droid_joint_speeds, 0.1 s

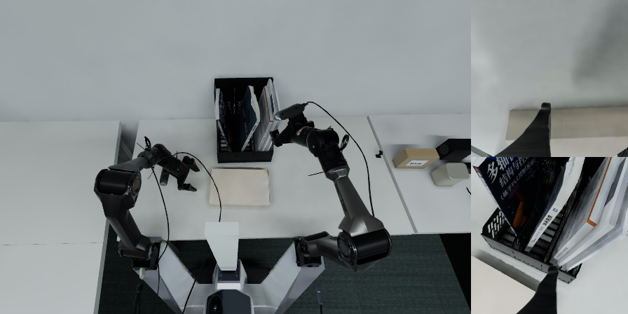R joints 14 71 -71 7 49 -17, 340 -194 313, 68 26 -69, 43 -90 8, 75. L joints -8 106 -55 -41 52 -65, 284 137 46, -7 -49 -87, 99 -10 -3, 83. Camera -157 -16 976, 51 -2 -86, -2 -100 1

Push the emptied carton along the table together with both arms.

[0.00, -0.01, 0.34, -0.03, -0.01, -0.47, 0.21, 0.00, 0.00, 0.00, 0.00, 0.00, 0.00, 0.18]
